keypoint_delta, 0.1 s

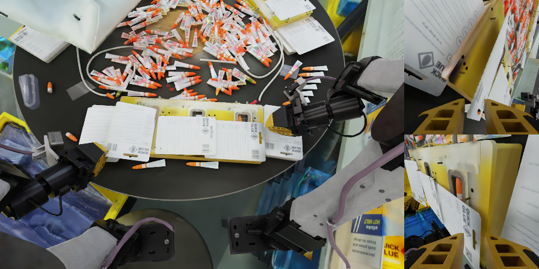R 204 497 227, -79 62 1, 62 79 -4, 17. L -225 486 142, 48 57 67, 38 -82 42, 17. Camera 568, 3 93 37, 100 -3 0

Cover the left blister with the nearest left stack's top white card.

R509473500497500503524523501 L500512497504503497503509488
